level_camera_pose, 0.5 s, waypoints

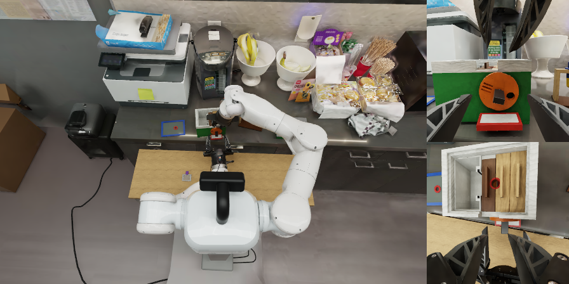R 12 971 629, -25 95 16, 97 24 10, 25. L 10 1045 611, -6 -7 100, 100 1 6, 71. Camera 1101, -1 87 49, 100 1 0
R503743407475595516597524510025 L502761403494493600600501506071

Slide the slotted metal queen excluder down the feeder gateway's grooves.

R503742407475595516597524510026 L501762398501497600599516499072
